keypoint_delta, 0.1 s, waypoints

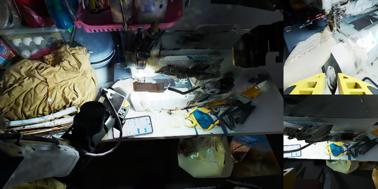R 257 239 233, -4 88 48, 100 0 9, 94. L -52 497 253, 42 41 81, 88 5 -48, 14. Camera 639, 3 87 50, 100 -3 0

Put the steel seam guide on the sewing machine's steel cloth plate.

R500500500495500500504500500 L450485539553503443576501456
